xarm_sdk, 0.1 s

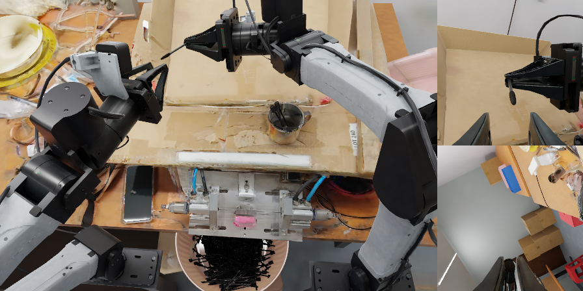R 383 99 354, 13 97 -19, -41 -12 -90, 10. L 280 151 384, 94 -34 -8, -31 -92 25, 30. Camera -81 -4 778, 48 7 -87, 7 -100 -4
right.set_servo_cartesian([383.3, 99.3, 354.3, -102.1, 22.7, -12.6])
right.set_gripper_position(87)
left.set_servo_cartesian([280.4, 151.1, 383.6, 108.1, -74.8, 52.5])
left.set_gripper_position(260)

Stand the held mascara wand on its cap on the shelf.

right.set_servo_cartesian([386.9, 100.5, 349.5, -102.5, 22.7, -13.2])
right.set_gripper_position(40)
left.set_servo_cartesian([279.4, 150.0, 390.6, 103.5, -74.6, 56.9])
